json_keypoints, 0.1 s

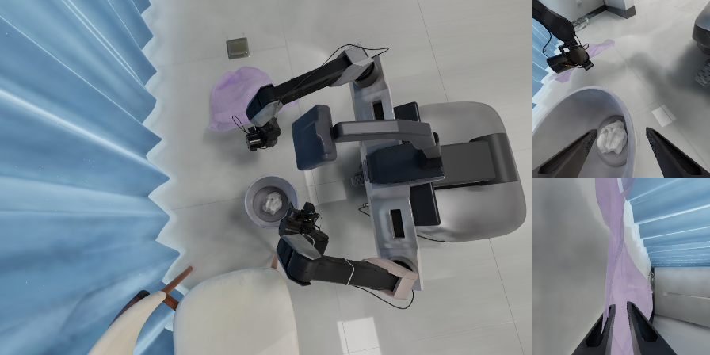R 336 -350 168, 27 -85 -46, 12 -44 89, 14. L 209 95 279, 3 -59 -81, -92 30 -26, 59. Camera 340 125 1298, -2 -15 -99, -99 10 0
{"right": {"points": [303.4, -248.4, 223.2, 333.5, -342.6, 153.1, 337.7, -357.7, 183.7]}, "left": {"points": [205.2, 164.9, 375.7, 173.1, 106.5, 268.5, 245.4, 82.7, 288.7]}}

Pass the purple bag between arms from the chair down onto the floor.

{"right": {"points": [299.0, -258.2, 187.0, 327.6, -354.4, 120.4, 330.4, -363.6, 137.9]}, "left": {"points": [205.2, 164.8, 375.8, 172.4, 106.6, 268.4, 245.7, 82.3, 288.9]}}
